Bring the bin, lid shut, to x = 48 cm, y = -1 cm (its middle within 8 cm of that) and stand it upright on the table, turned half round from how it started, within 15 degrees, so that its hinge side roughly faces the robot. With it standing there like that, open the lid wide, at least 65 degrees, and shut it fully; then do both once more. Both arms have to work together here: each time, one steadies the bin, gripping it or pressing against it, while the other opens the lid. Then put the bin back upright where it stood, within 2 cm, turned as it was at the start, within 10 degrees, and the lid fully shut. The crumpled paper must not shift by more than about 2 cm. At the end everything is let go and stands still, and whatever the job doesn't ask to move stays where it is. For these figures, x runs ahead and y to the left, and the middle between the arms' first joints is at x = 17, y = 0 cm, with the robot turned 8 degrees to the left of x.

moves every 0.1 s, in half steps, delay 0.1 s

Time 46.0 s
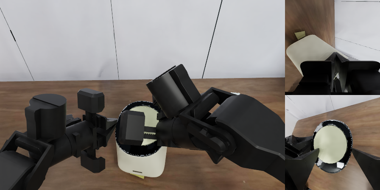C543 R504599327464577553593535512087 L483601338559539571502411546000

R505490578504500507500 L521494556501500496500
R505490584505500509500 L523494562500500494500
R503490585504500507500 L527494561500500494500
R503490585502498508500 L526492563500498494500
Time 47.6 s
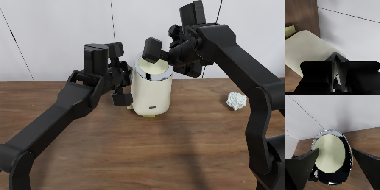C543 R513597391457569559588546510087 L490600390544531584482411542000

R483494499501494504500 L522498496499506498500
R481492493501494504500 L522496491499508498500
R479494494501494504500 L522498491499506498500
R481494493501494504500 L522498491501506498500
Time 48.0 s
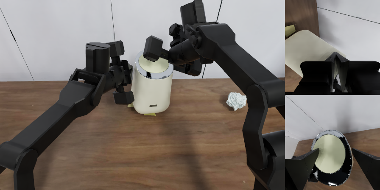C543 R513597391457568559588546510087 L490600390544531584481411543000

R481492493501494504500 L522498489499506498500
R481494493501494502500 L522498489500508500500
R481492493501494502500 L522498491499508498500
R481492493501494504500 L522498491499506498500
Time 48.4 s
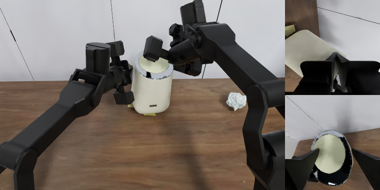C543 R513597391457568559588546510087 L490600390544531584481412543000

R481492493501494504500 L522498489499506498500
R481496493501494504500 L522498489502506499500
R482494495501494504500 L522500491502506499500
R479494494501494504500 L522498491499508498500
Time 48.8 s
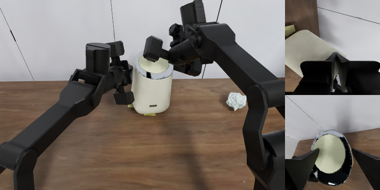C543 R513597391457568559588546511087 L490600390544531585481411542000

R481494493501494502500 L522496489499508498500
R481494493501494502500 L522498489499506498500
R481492493501494504500 L522498491500506500500
R481494493501494504500 L520498492500506500500
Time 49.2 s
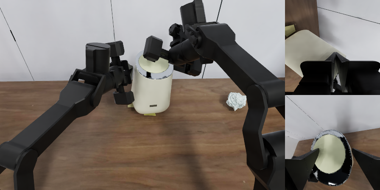C543 R513597391457568559588546510087 L490600390544531584481412543000

R481494493501494504500 L522498491501508498500
R481494493501494504500 L522498489501506498500
R481494493501494502500 L520498490499506498500
R481492493501494502500 L522498491500506500500
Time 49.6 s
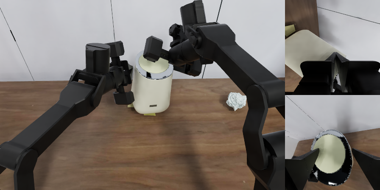C543 R513597391457568559588546511087 L490600390544531585481411542000

R481492493501494504500 L522496491500508500500
R481492493501494504500 L522498489500508500500
R481494493501494504500 L520498490499506498500
R479494494501494504500 L522498489499506498500
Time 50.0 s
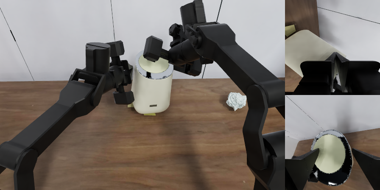C543 R513597391457568559588546511087 L490600390544531584481412543000

R482494495501494504500 L522498491499506498500
R481492493501494502500 L522498491502506499500
R481494493501494502500 L524496491502508499500
R481492493501494504500 L522500489499508498500
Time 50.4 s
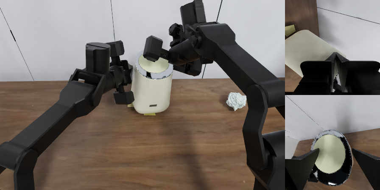C543 R513597391457568559588546511087 L490600390544531584481411542000

R481496493499494504500 L522498489499506498500
R481492493501494504500 L522498491499506498500
R481492493501494504500 L520498492499506498500
R481494493501494504500 L522498491499506498500
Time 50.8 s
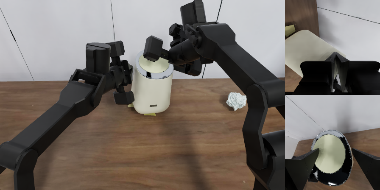C543 R514597391457568559588546510087 L490600390544531584481411542000

R481494493 L522498489500506500500
R481494493 L522498489502508499500
R481494493 L520498492501508498500
R481494493 L522498491499506498500
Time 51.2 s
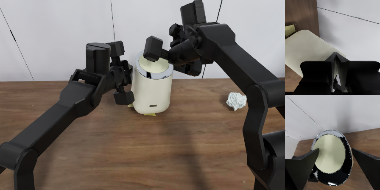C543 R513597391457568559588546511087 L490600390544531584481411542000

R481492493 L524498489499506498500
R481492493 L522498489500506500500
R480496489506496500500 L519502488506508498500
R478502488510496499500 L519508486511510497500
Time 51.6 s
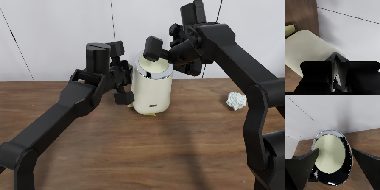C543 R513597391457568559588546511087 L490600390544531585481411542000

R475504487515496500500 L517512488513510494500
R477504486515496500500 L517510487513510496500
R477504486515496500500 L517510487513508496500
R477502486515498500500 L517510487513508496500
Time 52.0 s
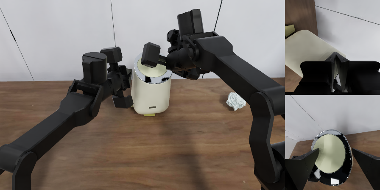C543 R512599390460563566590542514087 L489603390546521586479408534000

R478506490508496500500 L521510487507508496500
R479506492502494501500 L520510490501508498500
R500504494501494504500 L511504488500508500500
R517510493501494502500 L500500487502508499500
